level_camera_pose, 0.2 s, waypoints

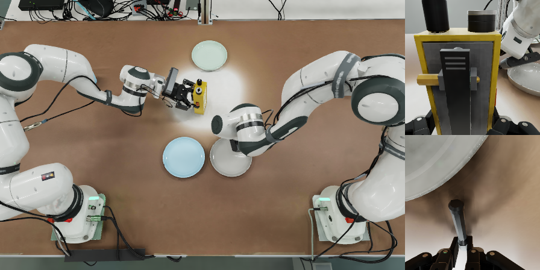R 287 1035 388, 69 71 14, -22 1 98, 17. L -21 980 542, 93 31 -21, -23 1 -97, 71. Camera 1055, -1 94 35, 100 1 0
R572759347569571514478501598017 L495745385593531479477501403071

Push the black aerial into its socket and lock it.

R569751347568572515478501598000 L494749380592533478476500403031
